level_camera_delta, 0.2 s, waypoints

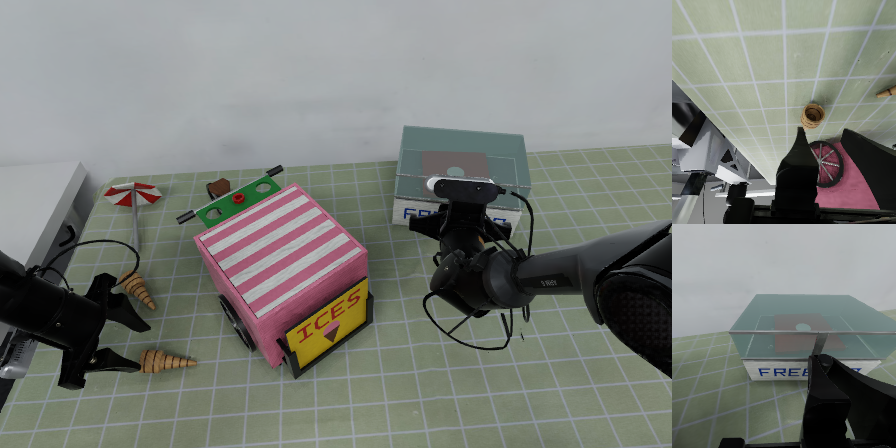R 173 517 482, 17 36 92, 98 0 -18, 16. L -301 545 265, 41 91 8, -2 -8 100, 48. Camera 606, -3 75 66, 100 5 0

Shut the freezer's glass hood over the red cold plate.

R500498502503500499496 L494509497491499498501
